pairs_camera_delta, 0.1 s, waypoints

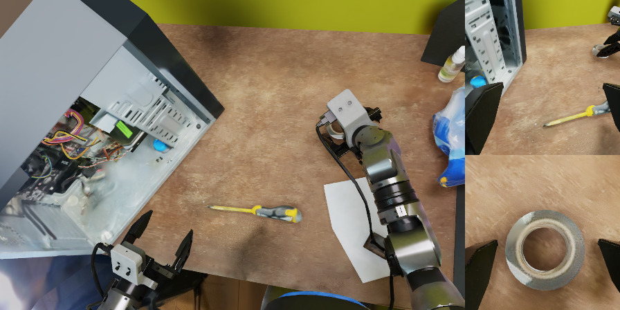R 228 -65 849, -15 -33 93, 81 -58 -8, 81. L -113 124 718, 45 -82 36, 88 35 -33, 82. Camera 866, -24 -20 -95

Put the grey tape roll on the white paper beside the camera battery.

R: position x=+1 y=+1 z=+1 rotation rx=-0.1 ry=+0.5 rz=+0.0 grip=-40 | L: position x=+0 y=+0 z=+0
